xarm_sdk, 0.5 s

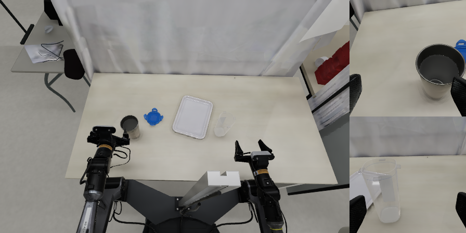R 178 -287 193, 97 8 -24, 7 -100 -3, 99. L 218 319 220, 81 11 -57, 1 -98 -19, 99. Camera -89 48 969, 46 0 -89, 1 -100 1
right.set_servo_cartesian([178.1, -286.6, 193.1, -172.9, -76.2, -2.9])
right.set_gripper_position(850)
left.set_servo_cartesian([218.4, 319.3, 220.3, -161.9, -53.3, -14.3])
left.set_gripper_position(850)

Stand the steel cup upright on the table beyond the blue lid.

left.set_servo_cartesian([262.8, 276.2, 189.5, -179.8, -28.4, -5.2])
